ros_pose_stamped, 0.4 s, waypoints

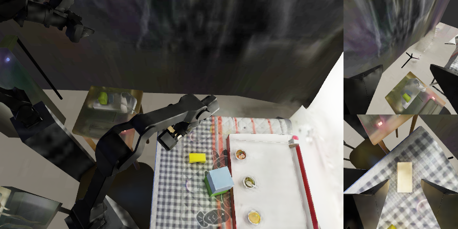R 405 -189 36, -4 35 -94, 99 11 0, 57. L 350 243 290, 78 -1 -63, -2 -100 -1, 86. Camera 147 -468 790, 34 39 -86, 76 -65 0
right_pose: {position: {x: 0.4050, y: -0.1893, z: 0.0361}, orientation: {x: -0.658, y: -0.732, z: -0.118, w: 0.131}}
right_gripper: {position: 0.0573}
left_pose: {position: {x: 0.3497, y: 0.2425, z: 0.2900}, orientation: {x: -0.902, y: 0.014, z: -0.431, w: 0.000}}
left_gripper: {position: 0.0860}

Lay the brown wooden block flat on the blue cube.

right_pose: {position: {x: 0.4042, y: -0.1822, z: 0.0168}, orientation: {x: -0.656, y: -0.734, z: -0.119, w: 0.131}}
right_gripper: {position: 0.0559}
left_pose: {position: {x: 0.3497, y: 0.2425, z: 0.2901}, orientation: {x: -0.902, y: 0.014, z: -0.431, w: 0.000}}
